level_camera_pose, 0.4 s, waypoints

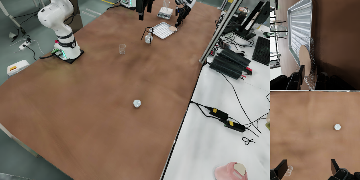R 76 371 710, 8 99 -6, -47 -1 -88, 88. L 499 844 1455, -51 51 -69, 31 86 41, 28. Camera 869, 6 82 58, 100 -7 0
R519593428508599494453499412088 L625711614449551431531586541028

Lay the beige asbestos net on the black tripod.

R519593428509599494453499412088 L623711614449553432531585543028
